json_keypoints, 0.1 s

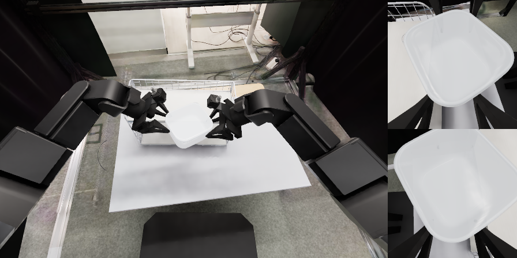R 491 -22 263, 3 70 -71, 100 -5 -1, 52. L 500 110 277, -1 -72 -70, -100 3 -2, 52. Base. Camera 219 25 723, 50 1 -86, 1 -100 0
{"right": {"points": [487.6, -106.1, 347.8, 455.3, -19.6, 263.2, 527.0, -23.5, 262.4]}, "left": {"points": [501.7, 196.5, 360.3, 464.5, 111.5, 276.2, 536.2, 109.2, 277.3]}, "base": [0.0, 0.0, 0.000]}

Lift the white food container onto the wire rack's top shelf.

{"right": {"points": [509.3, -101.1, 346.7, 476.7, -14.2, 262.6, 547.9, -17.5, 261.8]}, "left": {"points": [522.7, 202.3, 360.0, 485.2, 117.6, 275.6, 557.4, 115.2, 276.8]}}
